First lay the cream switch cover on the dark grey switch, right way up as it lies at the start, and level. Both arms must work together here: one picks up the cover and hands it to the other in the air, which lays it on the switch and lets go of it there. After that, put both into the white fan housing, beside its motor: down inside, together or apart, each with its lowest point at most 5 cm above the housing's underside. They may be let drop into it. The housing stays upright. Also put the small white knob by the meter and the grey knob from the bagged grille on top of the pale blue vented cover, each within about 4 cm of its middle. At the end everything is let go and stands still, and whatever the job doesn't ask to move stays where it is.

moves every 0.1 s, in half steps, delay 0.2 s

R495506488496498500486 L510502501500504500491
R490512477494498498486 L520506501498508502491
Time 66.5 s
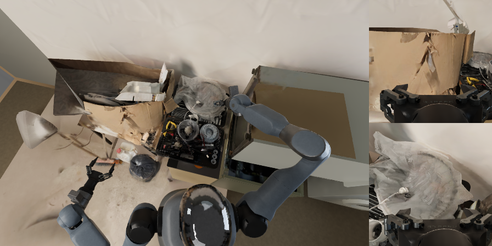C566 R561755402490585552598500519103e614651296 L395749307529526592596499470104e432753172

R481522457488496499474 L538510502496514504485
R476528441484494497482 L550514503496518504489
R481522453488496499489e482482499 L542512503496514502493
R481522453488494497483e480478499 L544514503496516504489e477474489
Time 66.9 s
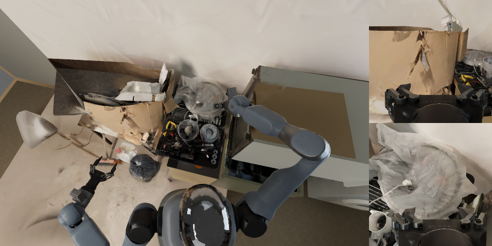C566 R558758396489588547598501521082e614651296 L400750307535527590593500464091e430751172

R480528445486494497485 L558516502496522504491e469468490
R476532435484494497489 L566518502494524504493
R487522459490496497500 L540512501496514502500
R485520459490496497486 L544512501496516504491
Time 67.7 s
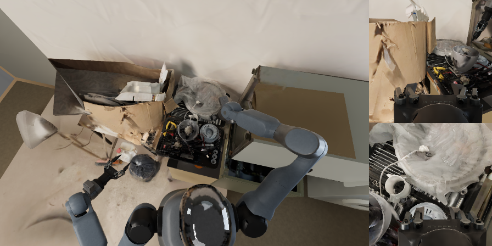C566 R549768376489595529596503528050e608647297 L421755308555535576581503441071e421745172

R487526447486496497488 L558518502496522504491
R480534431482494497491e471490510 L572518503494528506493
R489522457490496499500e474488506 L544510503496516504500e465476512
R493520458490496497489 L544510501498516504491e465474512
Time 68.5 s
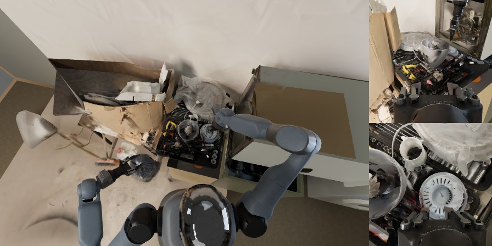C566 R544777356490599511594506533028e600644299 L442761309571543556561503421054e406736178

R490526445486494497500e464488508 L558516504496522504491
R493532430482494495500 L570518505494526506494
R499532430482494497500 L570518503494524506492e444472560
R501534428482494497500 L570518501494522504493
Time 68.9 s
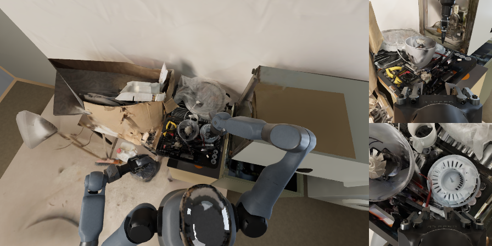C566 R542782346491600501593507536027e595643301 L453764310577546545549503413046e398734186

R503534428482494497500e471500512 L572518501494522504495
R504530432484494497500e467496510 L570520503496514504494
R508526441486494497500 L570520503498508502495
R506526445486494497500 L574522499498506502500
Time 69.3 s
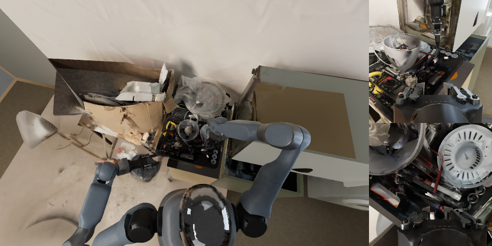C566 R541788332493599489592511539027e592644304 L467768311580550532536501407038e388729198

R506518464492498499500 L546512499
R505510478496498498500e480496503 L546510499498496500500
R505508482496498498500e478494501 L556518504498486498500
R505508482496498498500 L574520497500488498500
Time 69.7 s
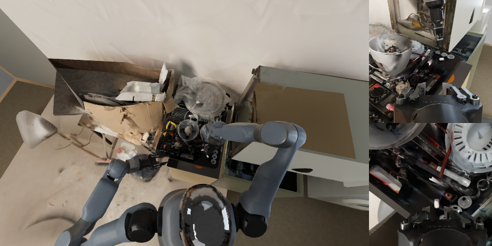C566 R542792323495598482591513540027e589646305 L479772312580552530534501406035e384727206

R503506488 L550512497500494500500
R502504494 L550510499500490498494
L555518506502480498494
L564518496500480496495
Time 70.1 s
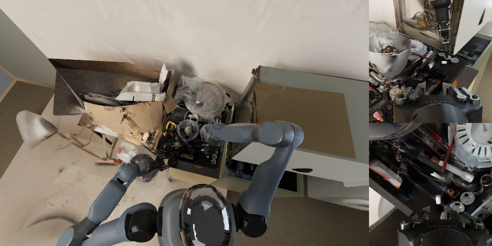C566 R542793321495598480590513541027e587645306 L489775313577552536542500409034e385730207

Re486494501 L548508497500488498500e510524505
Re484494499 L538504500502492498500e505514512
R504500502 L530508500502490500500
L530510498500490498500
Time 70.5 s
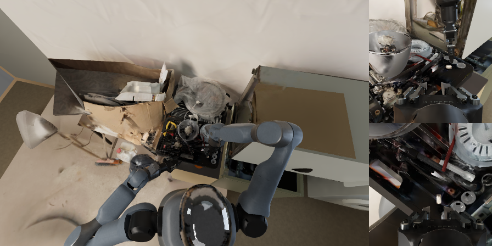C566 R542794320495598479590513541027e586645306 L499779314573551546553500415029e389738207

L526504498500494498500
L520504501500494498500e499508514
L514502501e491496519
L512504497
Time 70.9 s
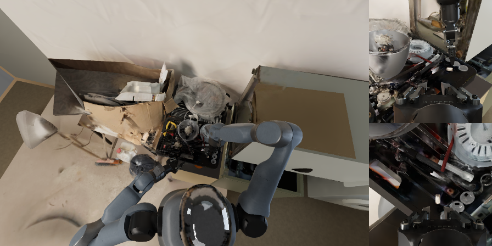C566 R542794320495598479590513541027e586644306 L504781314570550551559500419029e392742207

L512502501500496500500
L512504501
L514502499500496500500e497502514
L510502501e489494519
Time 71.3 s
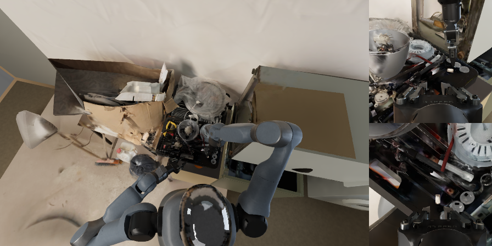C566 R542794320495598479590513541027e585644306 L506781314569550552561500420029e391743209

L508500497
hold
hold
hold
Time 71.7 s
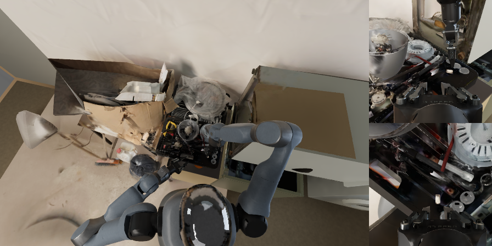C566 R542794320495598479590513541027e585644306 L508782314568550553562500421029e391744211

R500500500504500502500
R500500500510500501500
R500500498518500505500
R500502498528500506500 Le485482515
R502502494533502508500 Le481480519
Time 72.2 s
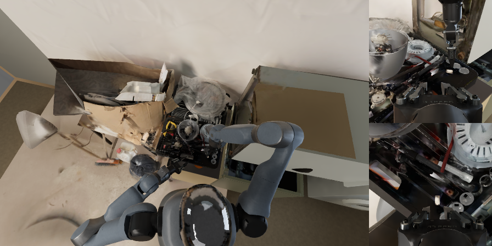C566 R542794321494599485590512542027e587643304 L508782314568550553562500421029e391743211

R499502490533500508500e557504480
R501502488533500508500e559514486
R493502486533500510500
R497506484533500510500 Le483480517
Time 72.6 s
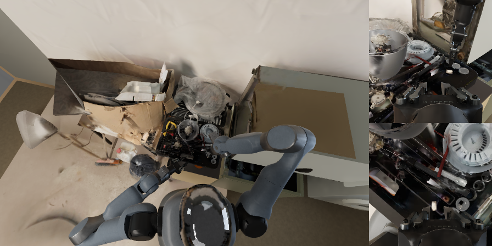C566 R543794323489599510590505543027e594642300 L508782314568550553562500421029e389741213

R501508484531502508500 Le481478521
R501518482522502507500
R499526484514500505500
R503530486506500502500
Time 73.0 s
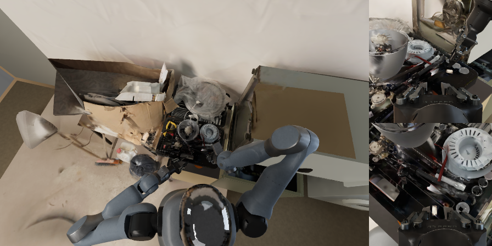C566 R542795324483592534590500543027e598646302 L508782314568550553562500421029e387739215

R503530490 Le487482515
R500520494 Le485480519
R500512500
R500504502502500500474e506510504
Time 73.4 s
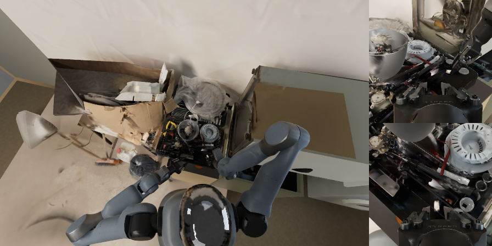C566 R542800321482591538590500544027e596651307 L508782314568550553562500421029e386738216

R500502502502500500474
R498500500500502502483
R496498500500500502493
R496498500500500502493
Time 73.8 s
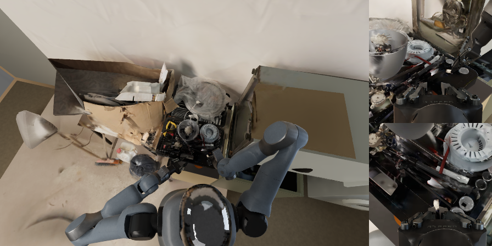C566 R543801321483591539590499543008e597653308 L508782314568550553562500421029e386737217

R496500500500500500493
R498494500500496500493
R498490500500490498493
R500480502498480496493
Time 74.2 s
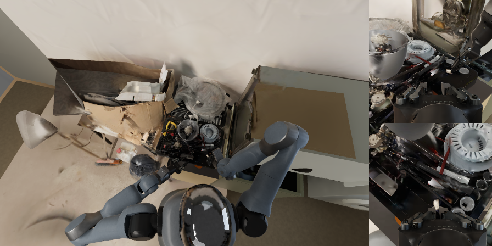C566 R542801321482590539590499544008e597653307 L508782314568550553562500421029e385737218

R502474500498472494493 Le491488511
R501470508500468494493 Le491486513
R496472506499464492493
R493478510499462492493
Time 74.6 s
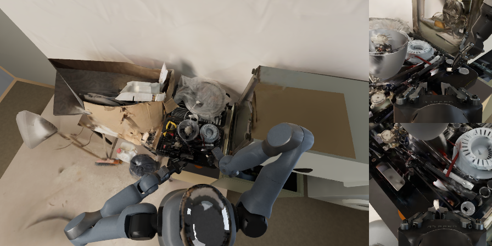C566 R541797320478592533581498558008e596646303 L508782314568550553562500421029e385736219

R489484511499462492493
R487488513499464492493
R483490513497464492493e490488493 Le491486511
R481490515497462492493e496494494 Le491486513
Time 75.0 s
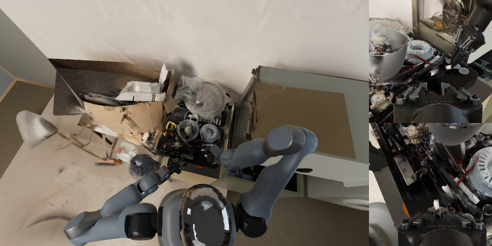C566 R539794321475593525562496578008e592639299 L508782314568550553562500421029e384736219

R477488518500462494493
R479490515500462494493
R479490513500462494493
R479490513499462492493e498504504
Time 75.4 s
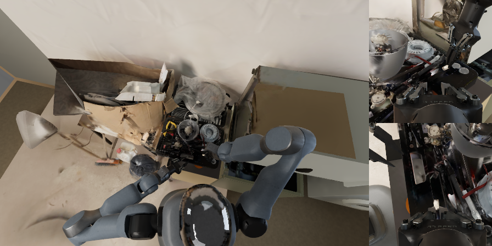C566 R535792322474595516538495593008e589637298 L508782314568550553562500421029e383734221

R477490514499462492493e506508506
R475490512498464494493
R477492512498464494493 Le493488510
R479492513498462494493e493510512 L505506510500512500500e496496524
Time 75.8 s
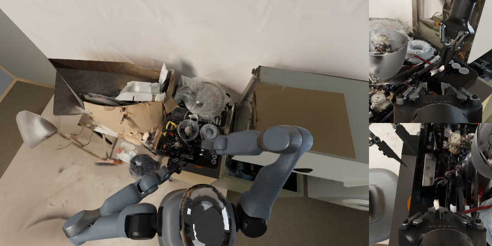C566 R531790323476597507510496599008e587637299 L508782314568550553562500421029e383734221

R477492514498462494493e501516514 L511512519500524500500
R479492511498470496493 L508518532502524500500
R483494509500478496493 L506518530500522500500
R488496507500484498493e511514509 L506514524500518500500
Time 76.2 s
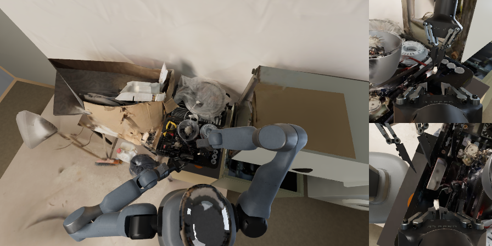C566 R527789324480598498483498599008e585639301 L510783315574550545552499415029e383735225

R490496505500488498493e527520510 L503510522502514502500
R494498502500494500493 L505510514500512502500
R492498503500494500493 L503508514500510500500
R496500502 L503508512500510500500
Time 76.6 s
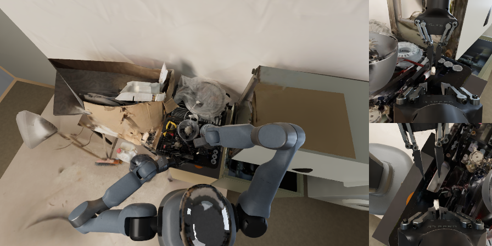C566 R525788325482598496472499596008e585641303 L512785319579550535541500409029e385739231

R494498502500496500493e520516507 L503508512500510500500
R496498500500494500493e525518508 L505506512500510500500
R496498500 L503506510500506500500e500498524
L500502506e497494516
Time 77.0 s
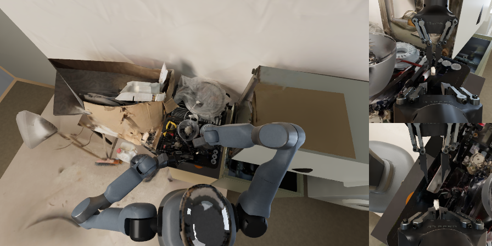C566 R525788325483598495469499595008e587642304 L513786321582550529533500406029e386742235

hold
hold
hold
L508500503
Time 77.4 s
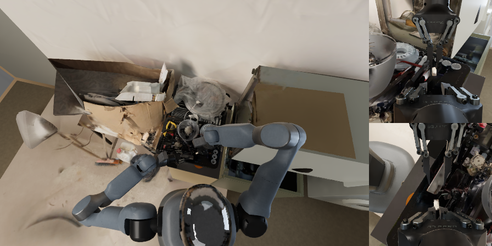C566 R524788325483598495468499595008e588643304 L513787322582550527532500405029e386742238

L514500505
L527500508
Re516514505 L533502510
Re518516505 L531500508
L523500509
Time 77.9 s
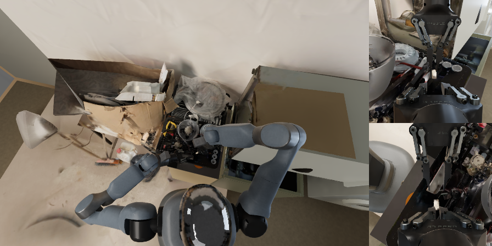C566 R525788325483598495468499595008e588643304 L517787323582550527532500405029e388745240

L514500507
L508500503e499494516
L504502502500500500472e495490512
L500500500500500500472
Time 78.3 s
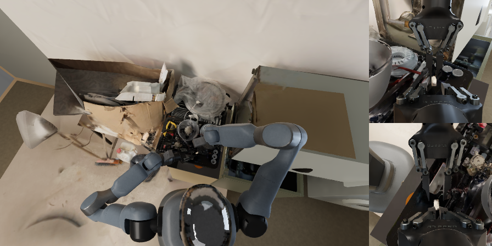C566 R524788325483598495468499595008e590644304 L521787324582550527532500405029e391748242

L500500500500500500482
L500500500500500500493
L500500500500500500493
L500500500500500500493
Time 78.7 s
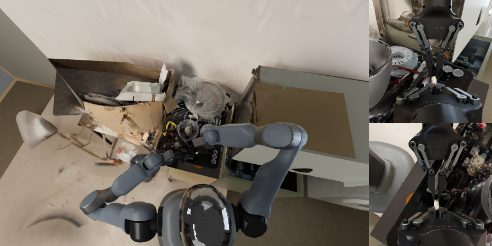C566 R524788325483598495468499595008e591645304 L521787324582550527532500405008e391747244

R500502500500500498529
R500502500500500498529
R498500500500500500524e506506502
R498498500500500500507e508506501
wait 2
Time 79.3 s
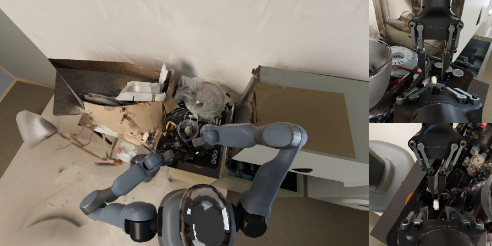C566 R524788325483598495468499595035e591645305 L521787324582550527532500405008e391747244

hold
L498508500500498502493
L496518500498496504493
L492528503495488510493
L490530507493482512493
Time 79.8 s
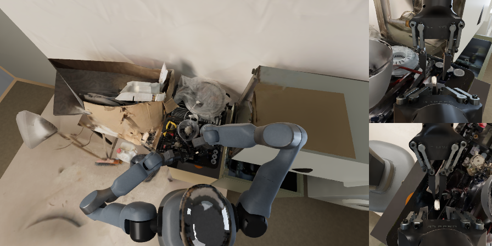C566 R524788325483598495468499595036e591645305 L521788325582551528533500406008e391747244

L498516500494488506493
L494510504495486508493e501498512
L489510511493482512493e501498522
L493508508493484512493
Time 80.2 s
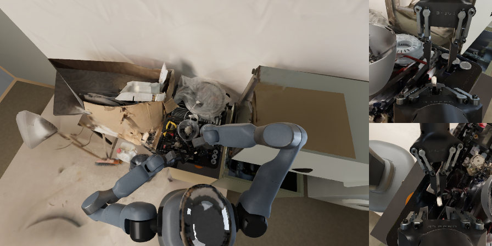C566 R524788325483598495468499595036e591645305 L519793326574558534543499410008e392749243

L500502504496492506493
L500500502498492506493e488474537
L494504506497490508493e481456553
L494504506497490510493
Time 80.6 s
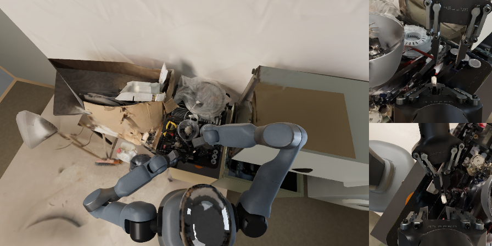C566 R524788325483598495468499595036e591645305 L517795328566564539552498415008e392749247

L495504508497490508493
L496504504498492506493
L494502506498492506493
L500502500498496504493e498480530
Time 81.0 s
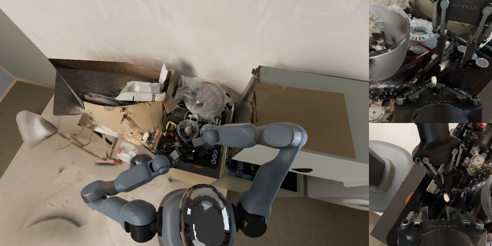C566 R524788325483598495468499595036e591645305 L516796329559569542559499419008e390742257

L502498502e499486520
hold
hold
hold
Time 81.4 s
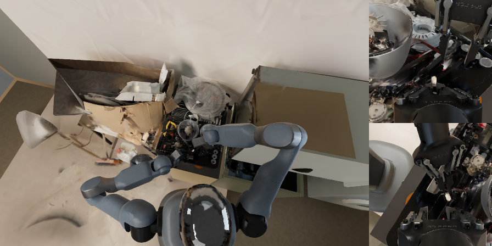C566 R524788325483598495468499595036e591645305 L515796330556570543561500421008e390739261

R506494502500504502500 L502502500
R510486505500506502500 L502504500
R519474515500512500506 L502506500e497480518
R525466522502518500506 L502508500e496472524
R531458538504526502507 L496508504
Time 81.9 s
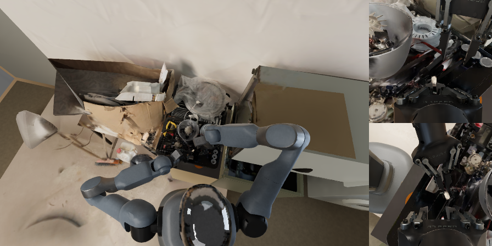C566 R525786326482598496471499596036e594645303 L516797330557570543561500421008e390739261

R533454544504530502500 L498508502
R524468533502520502500e502472472 L498506500
R521474539504522502500e492472476 Le495472522
R525472552504530500500 Le496466528
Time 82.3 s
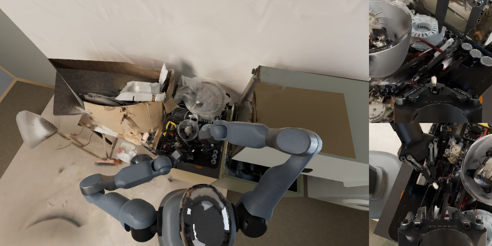C566 R531778333481598500488497599043e600641297 L516798330556570543561500421008e389735264

R521474547504524502500 L496500502
R519480551504524502507 L498500502500500502514
R522482561504530502507e479482491 L500500500498500500509
R517484551504524502505e467476492 L500500500500500500506e498468524
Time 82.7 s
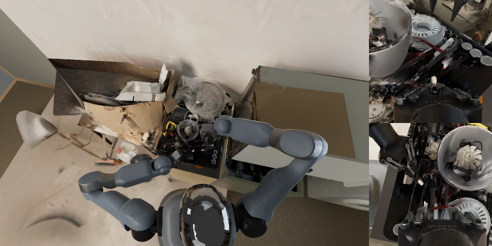C566 R534773341480598505505495600044e599638294 L516798330556571543561500421009e389731267

R518488555506524500500 L500498502500500500522e498464526
R518492565504530502500 L496498502500500502522
R515496553504524502500 L500500500500500500516
R516500555504524500506e464492508 L500502500
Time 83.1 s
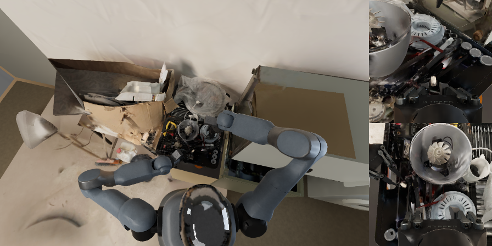C566 R537770352480597512524493597049e596636293 L516798330556571543561500421028e388728270

R516502563502530502506e455492513 Le499470520
R516500557504522500505 Le499468522
R518500557504524500500 L498498502
R516500565504530502500
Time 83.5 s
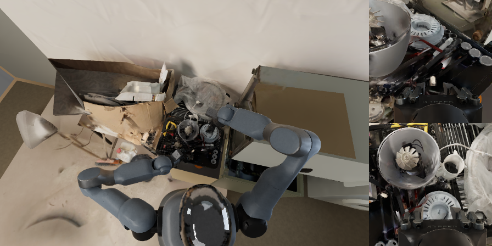C566 R539770363481597517541492591054e591636296 L516798330556571543561500420038e388727271

R512500555504524502500e473504514
R506502556504524502500e465504516 Le501476518
R508504568504530500500 Le501472520
R511504553504524500500
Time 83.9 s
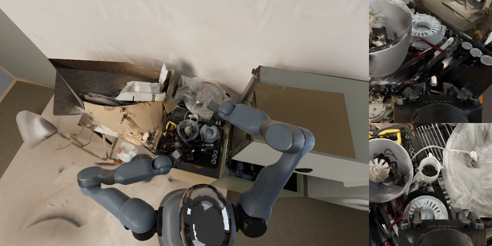C566 R541770374483596522557491581055e588638299 L516798330556571543561500421038e388725272

R499506554504524500500
R490508563504530502500
R489506549504520502500
R487510549504522502500 Le501478516
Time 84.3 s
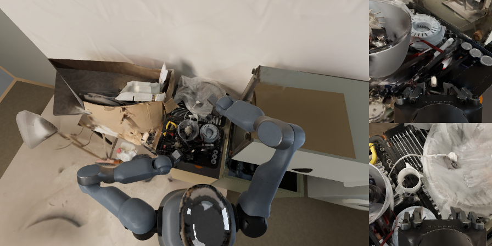C566 R542771385488596527572490568055e584641303 L516798330556571543561500420038e388722274

R480514559504530502500 Le501476516
R479512547502522500500
R481512549504522502500
R478518562504530502500
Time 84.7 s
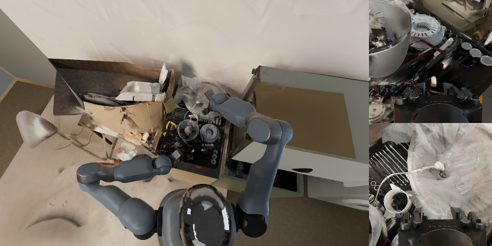C566 R539774395492595531584490554055e578646309 L516798330556571543561500420038e389720276

R479518545504520502500
R481520541504516502500e508552528
R489524541504520502500e518560531 Le503482512
R482532533500520504500 Le503480514
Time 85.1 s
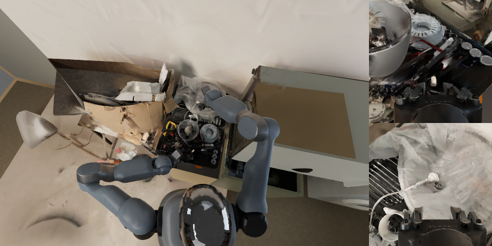C566 R536777405496594534591489540055e572653314 L516798330556571543561500420038e389719276

R489516521500510502500
R493510520502508500500e515538515
R495514518502508500500e525544514
R493520512500508502500
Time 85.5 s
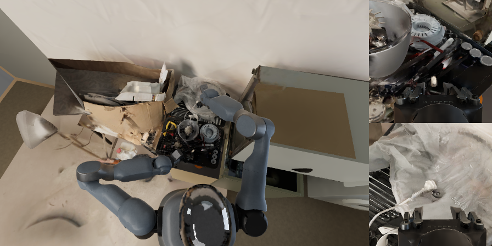C566 R534782411499594535595490529055e573662318 L516798330556571543561500420038e389717278

R495516510500506500500
R495510512502506500500e515532509
R497510508e523536509 Le503486510
R498512504 Le503484510
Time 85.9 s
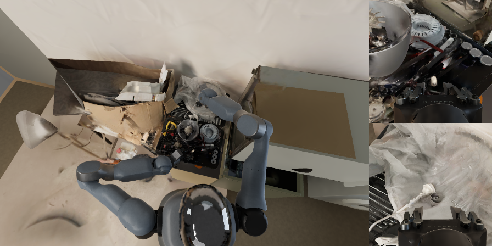C566 R533785413501593536596489525055e576669321 L516798330556571543561500420038e389717278

R500510504500504502500
R498510504
R498508502e512524505
R496504502e512520503
